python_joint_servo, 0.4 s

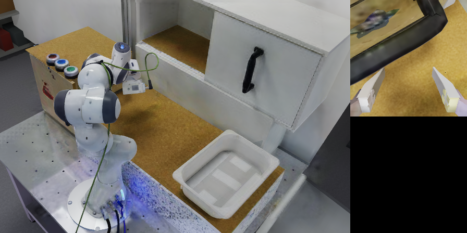R joints 34 -34 6 -154 18 142 14, 330 300 138, 21 37 -91, 86 -51 -1, 78. Camera -560 -814 1181, 58 47 -66, 67 -74 5
arm.servo_j([0.588, -0.594, 0.102, -2.685, 0.317, 2.471, 0.238])
arm.gripper.move(0.078)

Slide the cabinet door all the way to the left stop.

arm.servo_j([0.530, -0.704, 0.051, -2.721, 0.291, 2.395, 0.217])
arm.gripper.move(0.000)
